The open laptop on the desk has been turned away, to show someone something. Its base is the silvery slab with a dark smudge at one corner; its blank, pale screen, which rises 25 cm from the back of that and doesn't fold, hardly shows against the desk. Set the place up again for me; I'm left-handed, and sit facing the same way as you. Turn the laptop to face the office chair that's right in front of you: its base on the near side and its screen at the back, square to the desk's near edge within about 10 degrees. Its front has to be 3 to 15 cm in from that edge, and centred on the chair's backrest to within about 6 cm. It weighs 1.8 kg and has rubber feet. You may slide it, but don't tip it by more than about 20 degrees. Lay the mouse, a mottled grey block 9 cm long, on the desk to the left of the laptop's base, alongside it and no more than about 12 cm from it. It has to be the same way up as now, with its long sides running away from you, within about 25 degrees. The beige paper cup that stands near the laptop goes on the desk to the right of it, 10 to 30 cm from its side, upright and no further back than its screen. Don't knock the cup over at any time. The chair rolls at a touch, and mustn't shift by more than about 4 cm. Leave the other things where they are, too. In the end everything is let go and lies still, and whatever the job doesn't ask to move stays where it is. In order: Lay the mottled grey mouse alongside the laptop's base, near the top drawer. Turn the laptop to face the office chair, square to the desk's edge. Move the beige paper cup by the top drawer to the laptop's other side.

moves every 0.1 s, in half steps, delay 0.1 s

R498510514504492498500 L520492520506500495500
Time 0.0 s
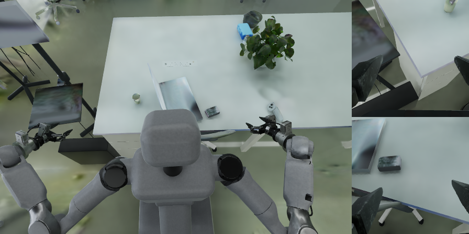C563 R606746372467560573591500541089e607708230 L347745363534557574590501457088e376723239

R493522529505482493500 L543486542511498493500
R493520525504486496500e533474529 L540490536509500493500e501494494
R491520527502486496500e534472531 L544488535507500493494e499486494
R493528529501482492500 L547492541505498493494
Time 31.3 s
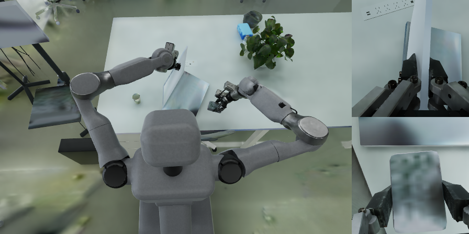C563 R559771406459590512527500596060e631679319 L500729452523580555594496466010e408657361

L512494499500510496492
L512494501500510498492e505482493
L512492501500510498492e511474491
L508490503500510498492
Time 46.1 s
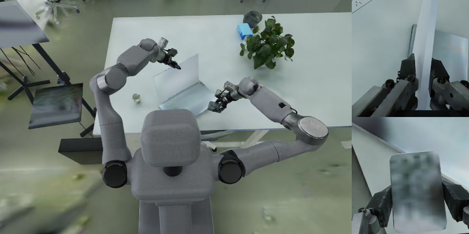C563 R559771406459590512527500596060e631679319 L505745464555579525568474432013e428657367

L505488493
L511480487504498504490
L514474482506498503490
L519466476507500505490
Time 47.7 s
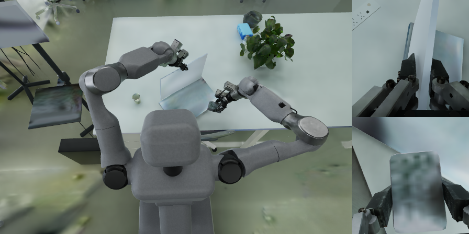C563 R559771406459590512527500596060e631679319 L516730450544581538571495429012e428639355

L514486502499508494490
L515486504501510494490
L517486504502510496490
L519484504502510496491
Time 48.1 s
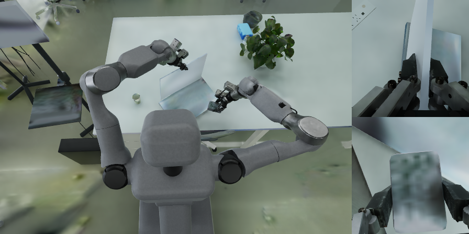C563 R559771406459590512527500596060e631679319 L516731450546581535566495425010e428640356

L522482500499512494492
L522482500499510494492
L516480502499508494492
L513478507501510494492
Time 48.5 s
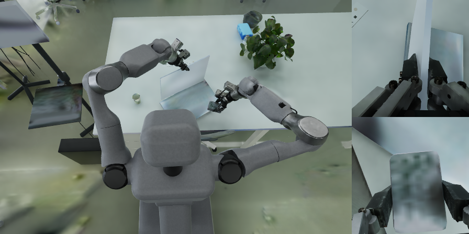C563 R559771406459590512527500596060e631679319 L518731449549582531560494420009e429642358

L515476506501510494492
L513474509502508496492
L513474511502508496493
L515472508501508494493
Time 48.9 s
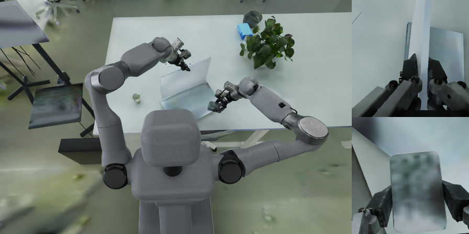C563 R559771406459590512527500596060e631679319 L520732448551582526554493416009e431643359

L515472508501508494492
L515472508501510494492
L515470510503508494492
L515470510503508494492
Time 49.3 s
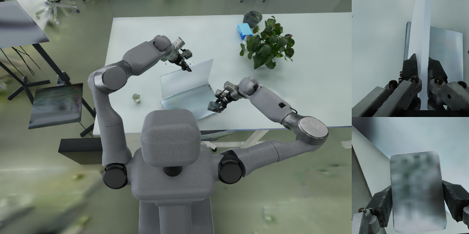C563 R559771406459590512527500596060e631679319 L522732447553582521548492413009e433645360

L515470510503508494492
L513470511503508494492
L513468511503508494492
L513468511501508494492
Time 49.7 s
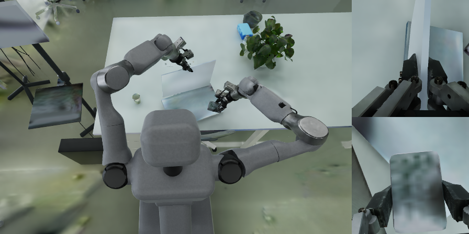C563 R559771406459590512527500596060e631679319 L524732446555582517541491409009e434646362

L515470508501508494492
L515470508503508494492
L515470506503510494492e497512508
L515470506501508494492e497514508
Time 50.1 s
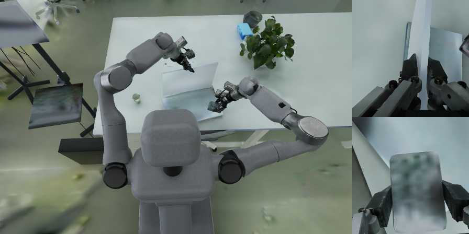C563 R559771406459590512527500596060e631679319 L526731445556582512533491406009e437648363

L519470504501508494492
L520468500501508494492
L520468500501508494492
L518468502501508494492
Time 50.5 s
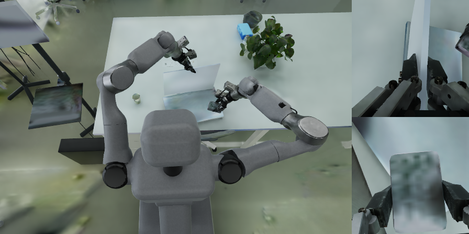C563 R559771406459590512527500596060e631679319 L528731444557582508528490405009e438650364

L516470502501508494492e497510506
L513470505503506494492e490510505
L512470503501504492492
L514470500501504494492
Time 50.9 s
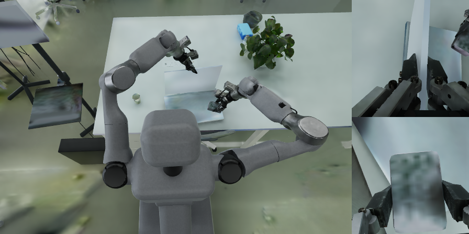C563 R559771406459590512527500596060e631679319 L530731443557582505523490403009e439652365

L516470500501506494492
L512470503501504494492
L507472507501500494492
L503472510501498494492
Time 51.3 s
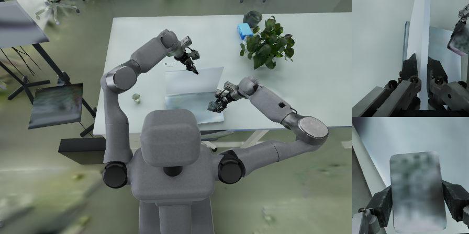C563 R559771406459590512527500596060e631679319 L532731441557582502519489402010e440653366

L503472510501498494492
L503472510501498494492
L505472510501498494492
L505476508
L504484504
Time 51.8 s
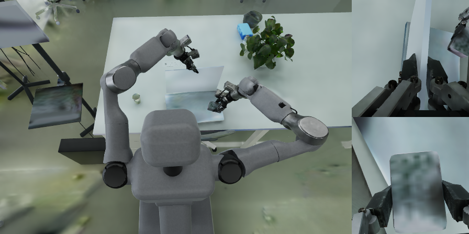C563 R559771406459590512527500596060e631679319 L532729442559581503520489403010e439652366

L502490502
L502492502
L500494500
L500498500
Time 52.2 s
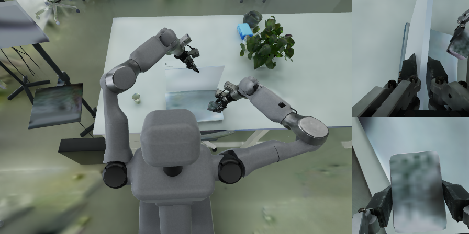C563 R559771406459590512527500596060e631679319 L532728442559580503520489403010e439652366

hold
hold
hold
hold
R474498503500508500490 L500512514502500498491
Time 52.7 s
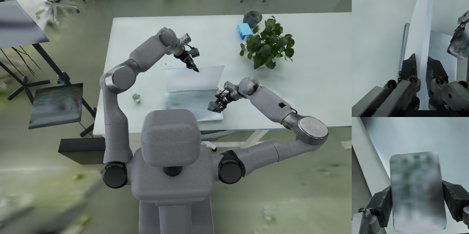C563 R559771406459590512527500596060e630679319 L532727443560580504520489403011e439653366

R446496506500516500490 L499522530504500496491
R428494502500516500490 L494530537504500496491
R426496502500518500490 L490532535504498496492
R442498500500512500490 L491530525502498498493
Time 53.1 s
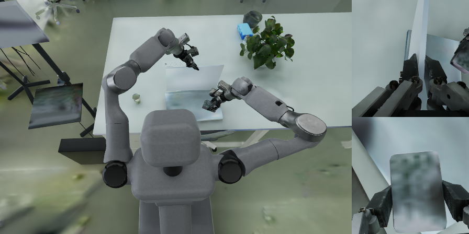C563 R549770408461590517540500592060e629677323 L533729448563577505519491402008e439657368

R440498501500512500490e470444538 L492532521502498500493
R436498507500518498490e457426547 L491536525502498500493
R448498502502512496490 L490536523502498500493e492540515
R446498502502514496490 L492536521502498500492e492540515
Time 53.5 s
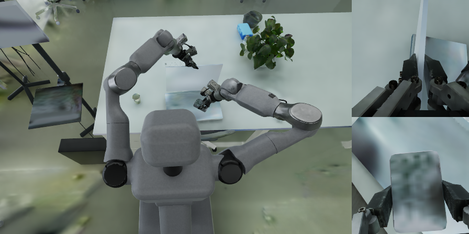C563 R536769410462590522551500586060e623669331 L533731452566575507519492402009e439661370

R436500503500518498490e457460549 L494536521502498498492
R441500498500510498490 L492536517
R444500502500512498490 L492536515
R432500505500518500490e439458551 L492538517500500502491
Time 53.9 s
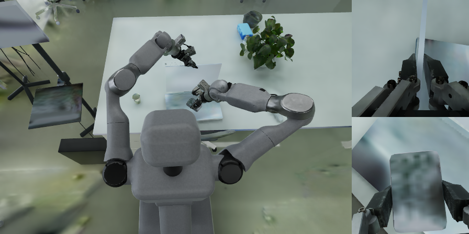C563 R524769411467591527563500578060e613661341 L532734456568573508519493402011e437667372

R436500501500512500490e435450545 L492538515502500500491e495534511
R446504504502512496490 L493538513e493534509
R439504509502518498490 L495538513500498500490
R438502503500514500490e426464540 L493538511
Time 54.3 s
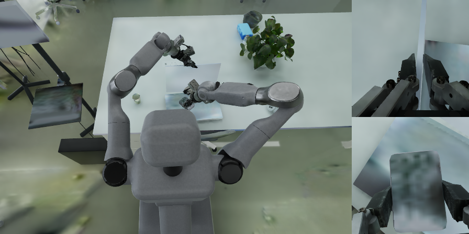C563 R512769412470590530572500570060e603655349 L532736459570571509519494402012e438672373

R438504503500514500490e420462539 L495538507
R439504513502518496490 L493538507500500502490
R443504508502514498490 L493538507
R436506507502512500490 L494534501498500504539
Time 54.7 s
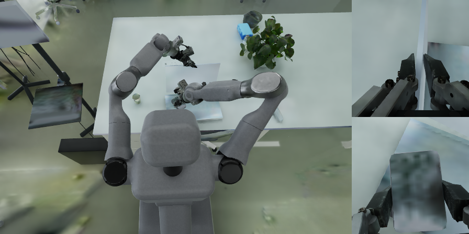C563 R500770413474591534580500560060e587650358 L532738461571569510519495402013e438674374

R434510507500518500490 L494530499499500506538e494520505
R438508505500514500490 L496532496499500506532e492520505
R438510507500514500490 L499532492496500502514
R433514511500518500490e448546542 L493534493
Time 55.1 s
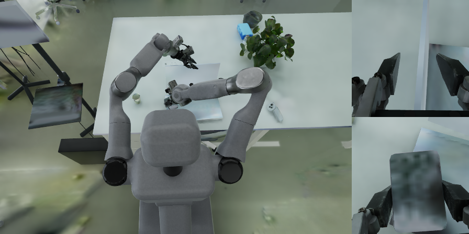C563 R488772414479591537587500550060e575651365 L532738462572569511519495402048e438677375

R437514509502514500490e464560542 L491536493499500506500
R434522503498516504490 L495526494
R432526505498518502490 L497516494
R442522506500514500490e455564533 L498508498
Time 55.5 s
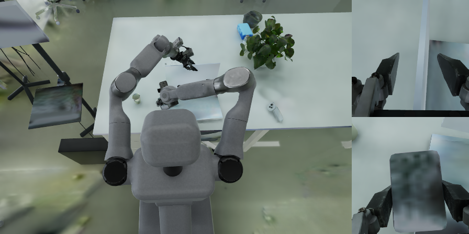C563 R476775417484591539593500538060e565660372 L531741462570570511519495402050e437677375

R447530508500516500490e464582534 L484484498
R442546506498520504490 L468464500
R448540502498516502490 L466458504e471488495
R466542502498514500490e470576517 L464456498e463486492
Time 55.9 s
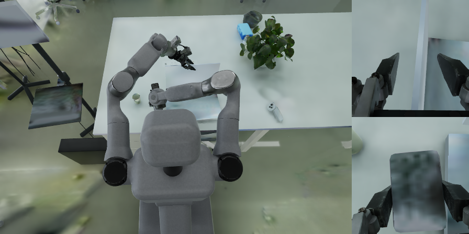C563 R466782419489590541597500526060e555673378 L527738462569571511520495402050e434675374

R475548507500516500490e482592516 L462450486
R477558496496516502490 L456450489
R483546494498510502490 L454454483
R494534499e502562504 L455464475
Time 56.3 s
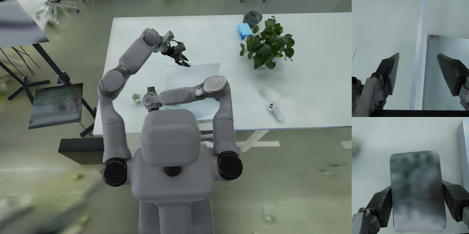C563 R461791419493590542599500516060e549687380 L518729460570571511520495402050e426671372

R502530500e512570503 L457468475
R499526492 L474478481
R500514496 L482486482
R500508502e506528499 L480488482
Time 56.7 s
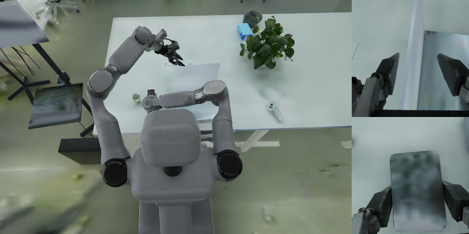C563 R461796419494590542599500515060e550696380 L510724456570571511520495402050e417667368

R500506502e506530499 L480488484
R500508498 L485490488
R500504500 L489494489
R500504500 L489494491
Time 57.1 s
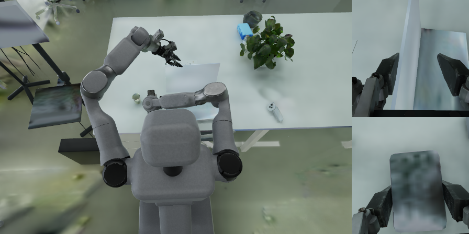C563 R460797419494590542599500515060e550699380 L507722453570571510519495402050e412665366

L489494493
R500504500 L491494495
L491494495
R500504502 L491496495
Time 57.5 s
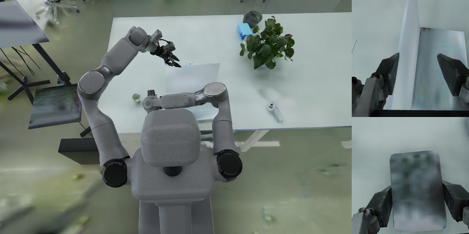C563 R460798419494590542599500515060e550700380 L505721452570571510519495402050e410664365

L493496495e499484492
R500502500500502500530 L496498498e501484494
R500502498500502500530
R500502498500500500526
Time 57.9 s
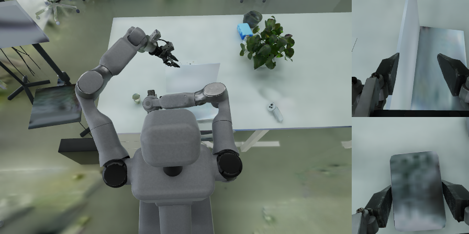C563 R460798420494590543599500514070e550700380 L503721451570571510520495402050e410662364

R500502500500500500510
hold
hold
hold
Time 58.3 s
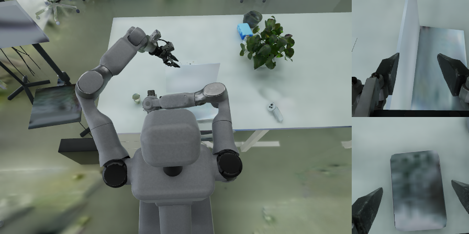C563 R460798420494590543599500514088e550700380 L503721451570571510520495402050e410662364

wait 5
R500470496
R501442492500498500500
R486436504507484505500
R477448513511470511500
R475466513513466511500e544492497
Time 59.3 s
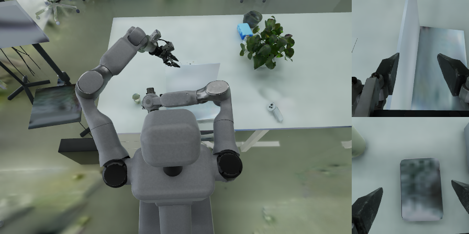C563 R458789419488589544598502522088e553696380 L503721451570571510520495402050e410662364

R475472515513468509500e538496496
R471480509511468509500
R469480513513468511500
R474484517515468508500
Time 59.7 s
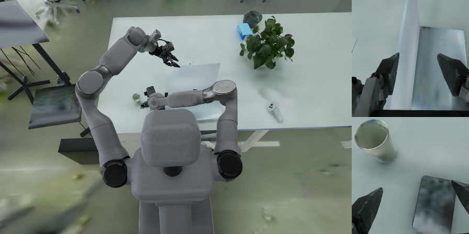C563 R451783422470582548589506546088e560694380 L503721451570571510520495402050e410662364

R476486517515468508500
R475490515513468509500
R478494517513470509500
R489498513509484505500
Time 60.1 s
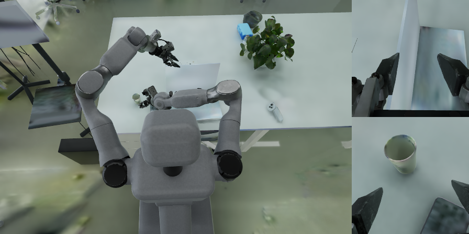C563 R444780425452574547574506567088e565693379 L503721451570571510520495402050e410662364

R495502513506488503500
R485498510509482505500
R489502513508484503500
R493502511506488503500e508512499
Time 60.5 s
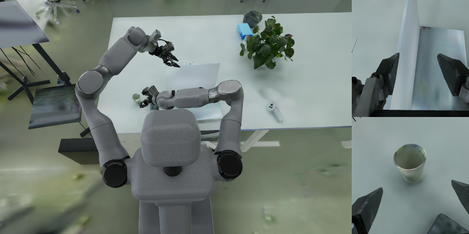C563 R440780427443569544564503576088e566693379 L503721451570571510520495402050e410662364

R495504509504492504500e508512499
R497506506502492504500
R495504507504490504500
R497508508504492502500
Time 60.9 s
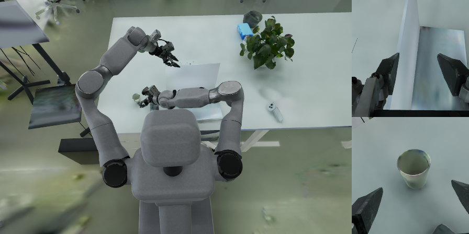C563 R438780428438566542558502582088e567695378 L503721451570571510520495402050e410662364

R497508506504492502500
R496504504504496502500
R500504502
hold
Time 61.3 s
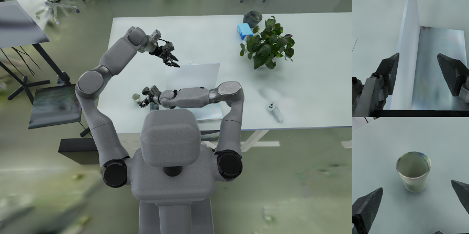C563 R438781430435564542554500584088e567695378 L503721451570571510520495402050e410662364

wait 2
R487516507
R471530515
R462540518
R462540522
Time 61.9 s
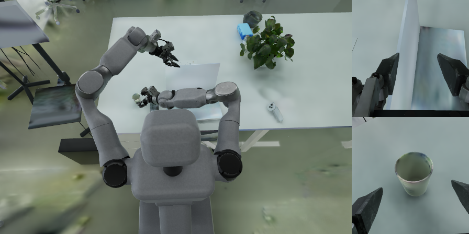C563 R433786432435564542554500584088e562698379 L503721451570571510520495402050e410662364

R468536522
R472532519
R477524515
R481520512
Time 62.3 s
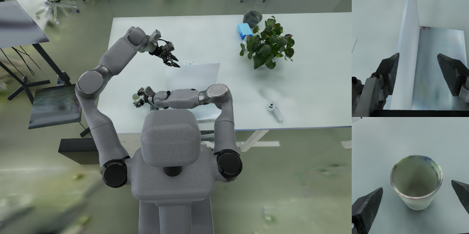C563 R427792436436564542555500584088e554703380 L503721451570571510520495402050e410662364

R491512507498500500494
R496506502498500500494
R500500502500500500488
R500500498500498500488
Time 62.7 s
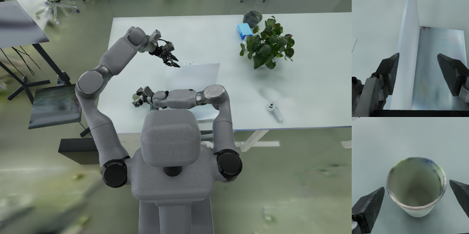C563 R426793437436564542555500584083e552704380 L503721451570571510520495402050e410662364

R500500498500498500488
R500500500500500500488
R500500500500500500488
R500500500500500500488
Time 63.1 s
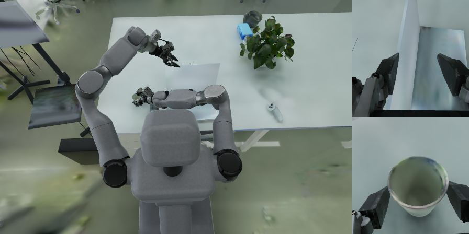C563 R425793437435564541554500584067e552704380 L503721451570571510520495402050e410662364

R500500500500500500488
R500500500500500500488
R500500500500500500488
R500500500500500500488
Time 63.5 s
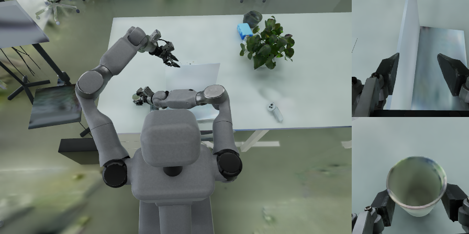C563 R425793437435564541554500584054e552704380 L503721451570571510520495402050e410662364

R500500500500500500494
R500500500500500500494
R504480502500500500494
R506462501500500500504
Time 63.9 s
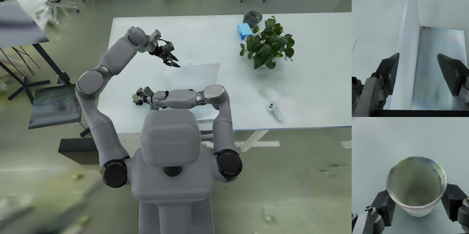C563 R426793436435564541554501584053e553704380 L503721451570571510520495402050e410662364

R521446504
R534440502
R527462503
R508484503
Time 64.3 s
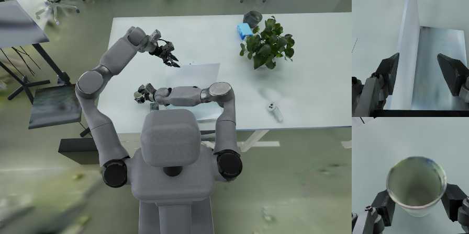C563 R430785437436564541554500584053e558699380 L503721451570571510520495402050e410662364

R498498496
hold
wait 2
R526488495
R553476490
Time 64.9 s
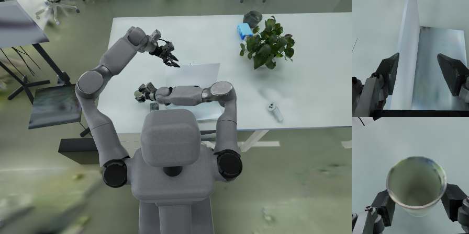C563 R432783435435564541554501584053e561697379 L503721451570571510520495402050e410662364

R556476496500504500500
R556476496
R561476489
R572472494
